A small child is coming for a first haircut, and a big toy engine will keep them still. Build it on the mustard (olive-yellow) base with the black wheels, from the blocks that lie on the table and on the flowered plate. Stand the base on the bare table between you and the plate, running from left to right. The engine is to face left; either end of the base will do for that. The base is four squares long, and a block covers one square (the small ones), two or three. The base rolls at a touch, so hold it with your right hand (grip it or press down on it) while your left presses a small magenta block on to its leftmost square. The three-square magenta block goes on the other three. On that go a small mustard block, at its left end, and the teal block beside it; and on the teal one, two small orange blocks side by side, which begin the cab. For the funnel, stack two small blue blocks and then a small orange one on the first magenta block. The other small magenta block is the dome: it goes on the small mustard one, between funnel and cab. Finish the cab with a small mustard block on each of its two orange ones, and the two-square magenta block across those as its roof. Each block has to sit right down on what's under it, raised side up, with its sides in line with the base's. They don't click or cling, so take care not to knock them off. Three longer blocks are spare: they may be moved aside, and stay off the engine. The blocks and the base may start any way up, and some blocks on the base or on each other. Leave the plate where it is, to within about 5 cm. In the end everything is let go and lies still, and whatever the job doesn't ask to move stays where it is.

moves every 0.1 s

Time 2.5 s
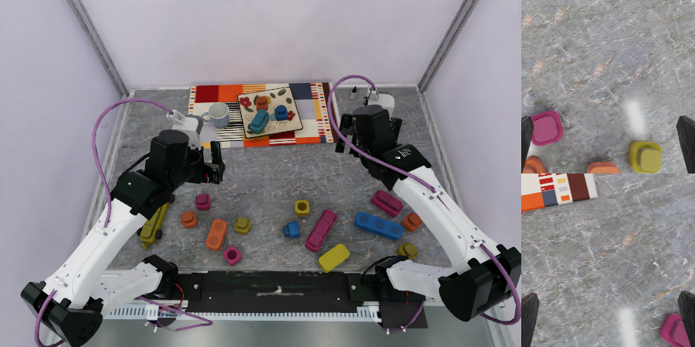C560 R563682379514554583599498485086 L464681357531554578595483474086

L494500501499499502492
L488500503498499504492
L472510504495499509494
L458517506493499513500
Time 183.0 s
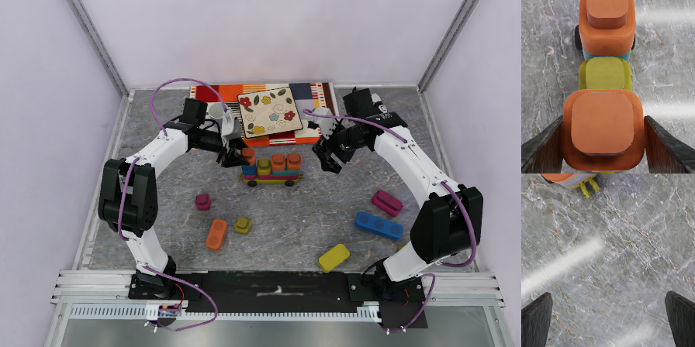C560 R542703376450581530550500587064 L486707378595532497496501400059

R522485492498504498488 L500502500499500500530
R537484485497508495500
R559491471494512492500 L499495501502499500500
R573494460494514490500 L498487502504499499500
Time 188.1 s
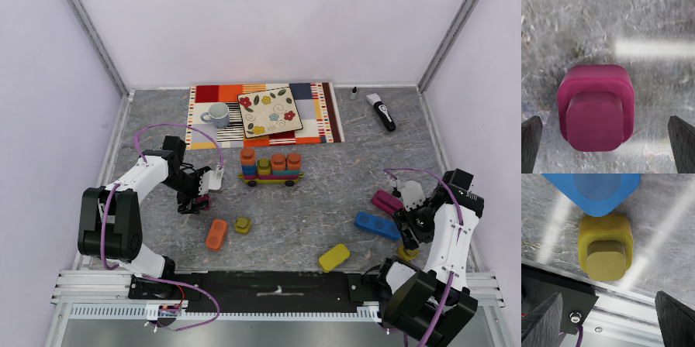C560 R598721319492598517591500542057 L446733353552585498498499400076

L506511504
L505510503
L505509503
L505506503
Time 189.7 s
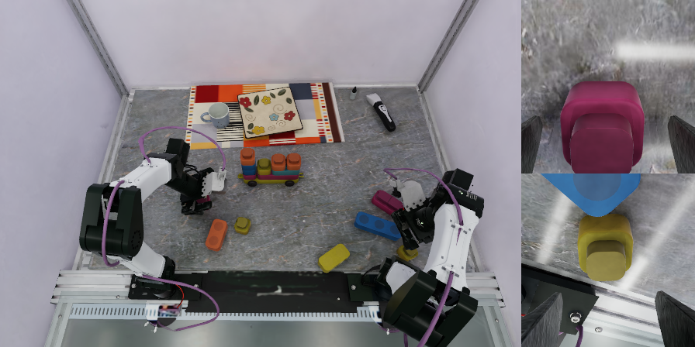C560 R598721319492598517591500542057 L447736354552585499500499400076

L500500500500500500460
L500500500500500500460
L500500500500500500460
L500500499500500500483
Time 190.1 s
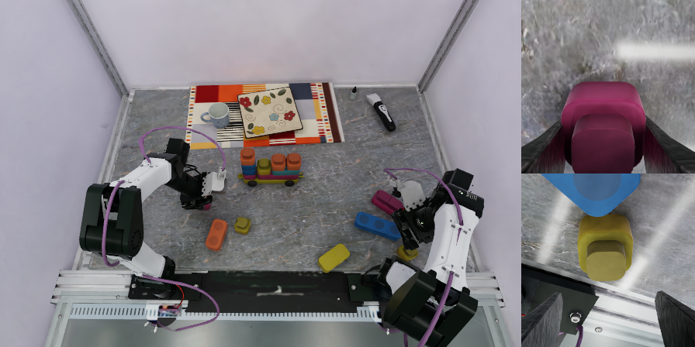C560 R598721319492598517591500542057 L447736354552585500500500400042

L500500499499500500483
L500500499499500500483
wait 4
L500494501502500500490
L500489501503500500490
L500478501507500499490
L501467502510500499490
L505448506514500498490
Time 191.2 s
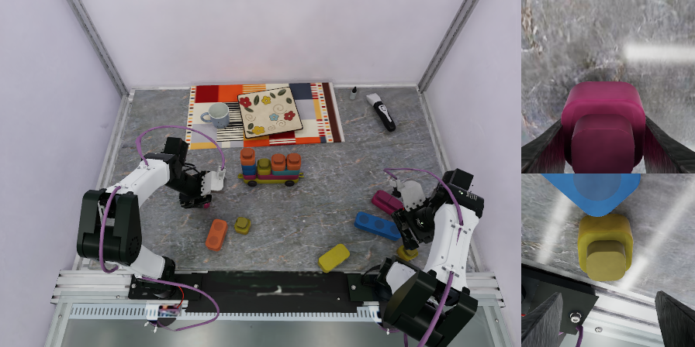C560 R598721319492598517591500542057 L447732355553585504500505400042

L509436508515499498490
L518425516513499498490
L525418522510498498490
L534420526505497498490
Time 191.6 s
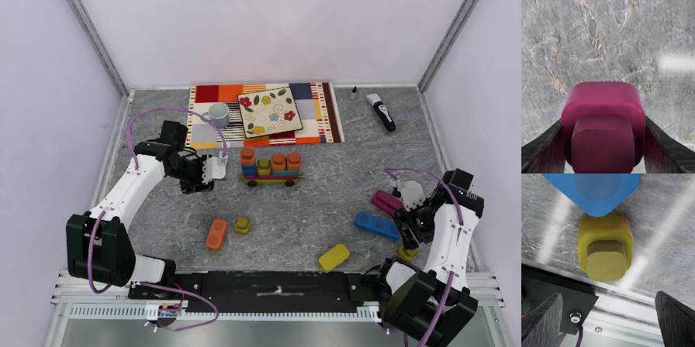C560 R598721319492598517591500542057 L455710361556581515498519402042

L538428525500496499490
L545443524495496500490
L550453525493496500490
L556464523492496501490
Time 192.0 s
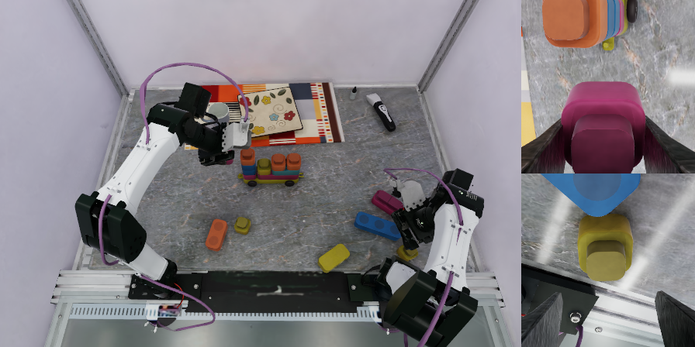C560 R598721319492598517591500542057 L472691371559579514498519402042

L560472522492497501490
L557486517492497502490
L553496513493498503490
L535509507492498505490
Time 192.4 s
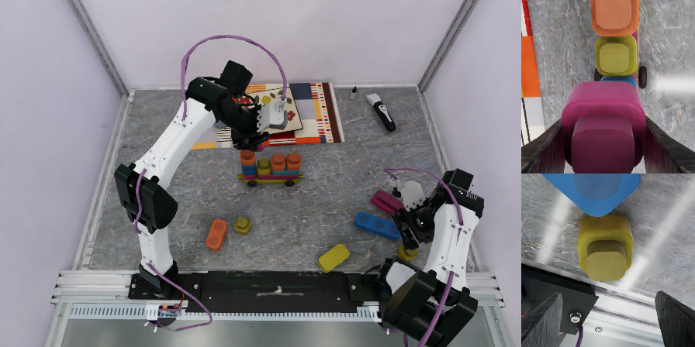C560 R598721319492598517591500542057 L493688377560580506495511401042

L521515505493498506490
L505514503495497506490
L498510503497497505490
L497503503500497503490
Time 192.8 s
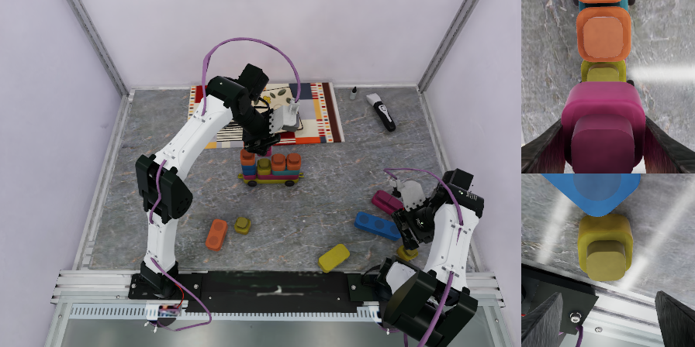C560 R598721319492598517591500542057 L496694377555583499496501400042

L498499504501498502490
L498497505502499502490
L498497505503499501490
L499496505503499501490
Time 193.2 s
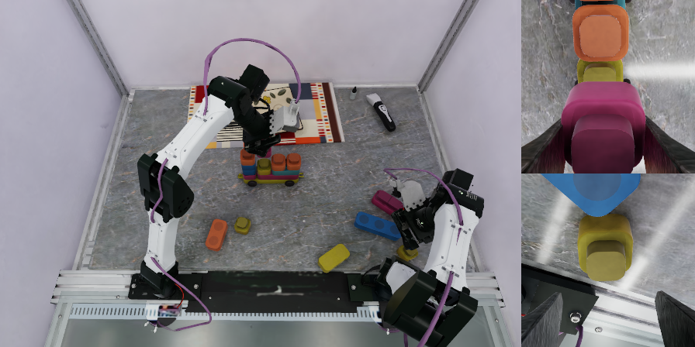C560 R598721319492598517591500542057 L496695377554584497496499400042

L499494505504499501490
L499494505504499501490
L499494505504499501490
L499494505503499500490
